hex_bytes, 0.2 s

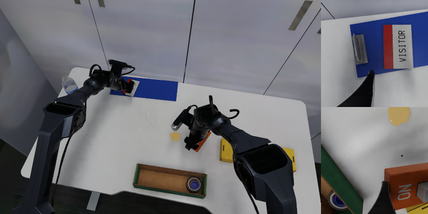R 135 839 362, -2 100 5, 60 -3 80, 57. L -177 857 636, 14 86 48, 96 0 -28, 85. Camera 958, 0 85 52, 100 0 0

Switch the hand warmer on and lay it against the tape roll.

8126D27F280C7849C87BF800800800800800800263
